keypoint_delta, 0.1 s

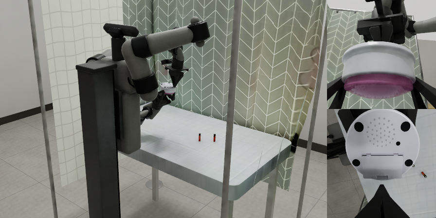R 54 509 1745, -13 99 7, 81 6 58, 0. L 25 552 1785, 47 -76 -45, -70 -1 -71, 79. Camera 824, 0 34 94, 100 0 0

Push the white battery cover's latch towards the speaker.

R495496505470498476536502524 L499501502510500509494501492
